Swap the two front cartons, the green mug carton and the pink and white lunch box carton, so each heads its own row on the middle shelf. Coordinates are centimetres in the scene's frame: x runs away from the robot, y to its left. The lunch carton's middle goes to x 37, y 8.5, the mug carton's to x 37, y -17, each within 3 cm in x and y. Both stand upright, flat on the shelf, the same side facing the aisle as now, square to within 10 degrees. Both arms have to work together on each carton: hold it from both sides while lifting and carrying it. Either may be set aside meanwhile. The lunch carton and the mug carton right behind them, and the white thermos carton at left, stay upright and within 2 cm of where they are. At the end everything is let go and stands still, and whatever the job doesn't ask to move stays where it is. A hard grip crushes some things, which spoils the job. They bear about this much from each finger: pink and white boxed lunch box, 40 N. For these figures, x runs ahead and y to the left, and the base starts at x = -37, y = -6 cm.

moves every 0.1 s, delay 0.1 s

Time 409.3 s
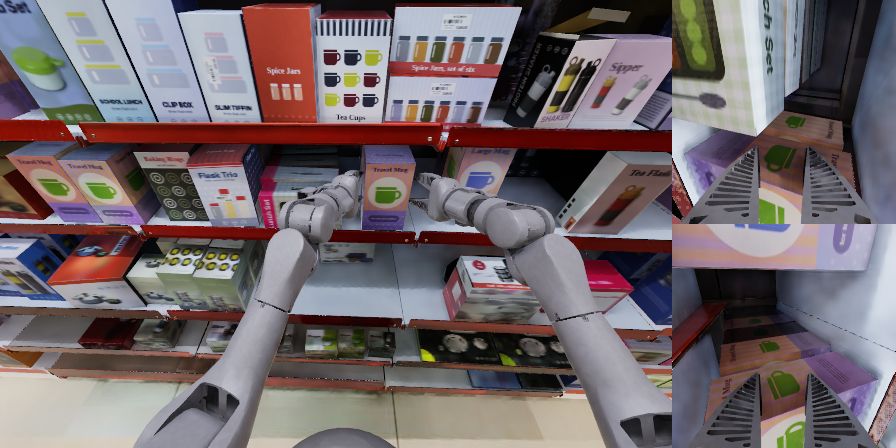C543 R558610409472535589497593463060e585604251 L519610412535534587501407536059e451602264 E500542

R490501498 L510504495
R490501499 L510505496
R490501499 L510505496
R490500499 L510504496
R490500499 L510504495
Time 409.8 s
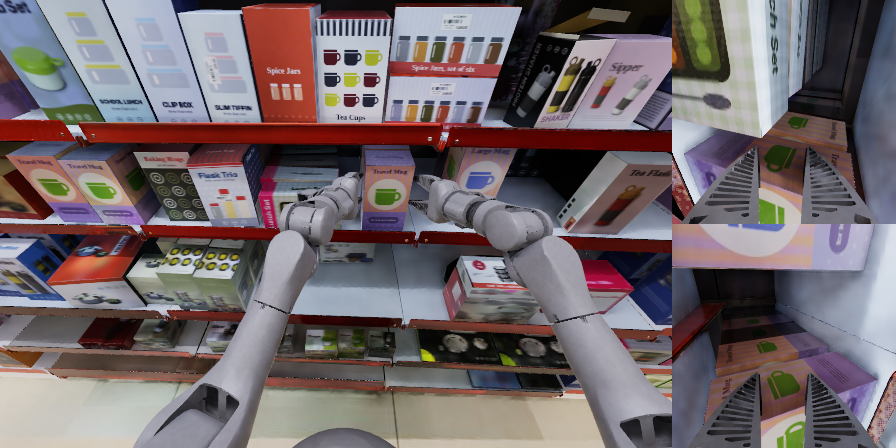C543 R558612409472535589497593463060e585604251 L519611412535534587501407536059e451602264 E500542

R490501498 L510504495
R490501498 L510504495
R490501499 L510504496
R490501499 L510504496
R490500499 L510504496
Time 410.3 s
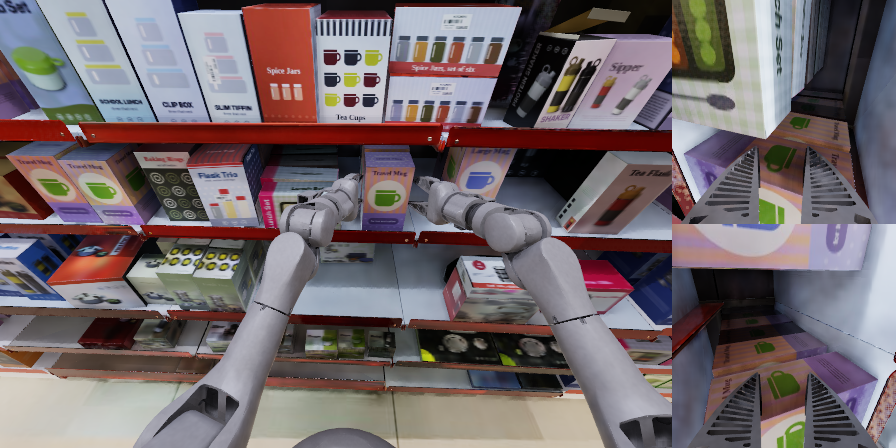C543 R558613409472535589497593463060e585604251 L519612412535534587501407536059e450602264 E500542

R490499498 L510503495
R490499498 L509503495
R490499498 L509503495
R490499498 L509503495
R490499498 L509503495
R490499498 L509503495
R490499498 L509503495
R490499498 L509503495
R490499498 L509503495
R490499498 L509503495
R490499498 L509503495
R490499498 L509503495
R490499498 L509503495
R496499499 L504503496
R502499499 L499503497
R507499500 L494503498
